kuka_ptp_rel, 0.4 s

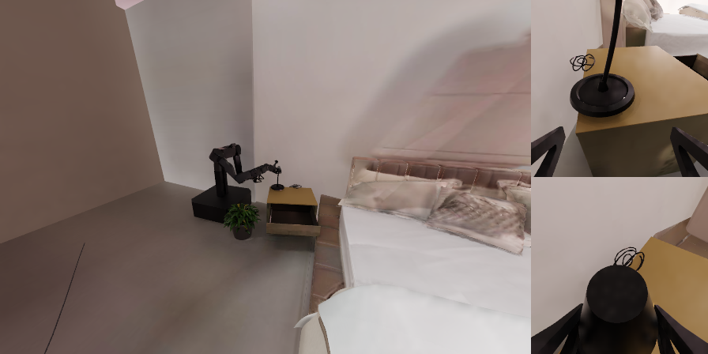R joints -52 1 26 -65 -31 21 52, 640 46 583, 60 65 -47, 74 -68 0, 64. L joints 8 0 -46 100 -12 48 -36, 438 32 464, 98 6 -21, 7 -100 0, 98. Camera 1076 -1603 1139, -32 88 -34, 94 34 0

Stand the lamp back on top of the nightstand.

R: PTP_REL {A1 0.15, A2 0.26, A3 0.26, A4 2.12, A5 0.36, A6 1.36, A7 -2.15}
R: GRIP(100.0)
L: GRIP(100.0)
